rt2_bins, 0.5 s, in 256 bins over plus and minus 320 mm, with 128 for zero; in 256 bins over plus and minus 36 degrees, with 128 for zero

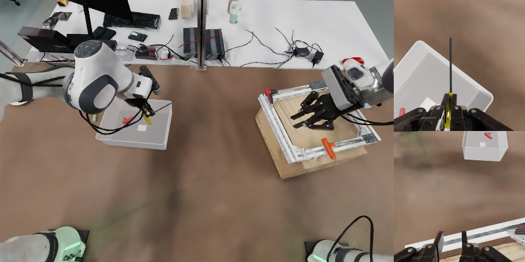R 433 -323 332, -5 54 -84, 100 8 -1, 30. L 516 202 214, 8 -21 -97, -82 -56 5, 7. Camera 128 -5 864, 43 2 -90, 4 -100 0

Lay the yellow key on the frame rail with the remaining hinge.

0 135 185 129 128 126 107 168 122 86 145 121 124 39 255
